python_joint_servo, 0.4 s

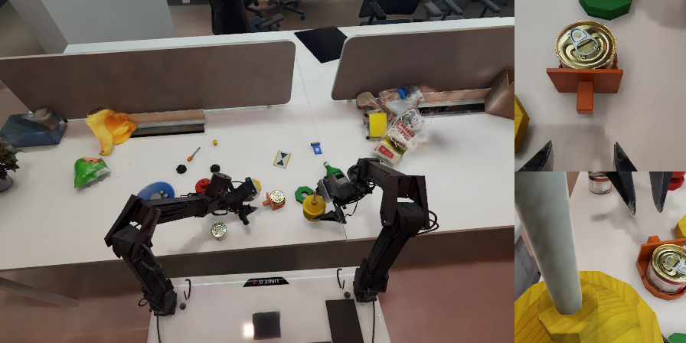R joints -5 101 60 -71 -59 -117, 248 -180 96, -13 87 -48, 99 14 0, 74. L joints -32 98 47 3 27 29, 302 20 53, 24 -71 -66, -95 -33 1, 36. Camera -153 14 913, 57 -2 -82, -6 -100 -2
right.servo_j([-0.084, 1.754, 1.042, -1.235, -1.025, -2.046])
right.gripper.move(0.074)
left.servo_j([-0.559, 1.707, 0.821, 0.058, 0.473, 0.501])
left.gripper.move(0.036)

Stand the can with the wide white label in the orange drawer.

right.gripper.move(0.032)
left.servo_j([-0.559, 1.706, 0.823, 0.077, 0.483, 0.505])
left.gripper.move(0.034)
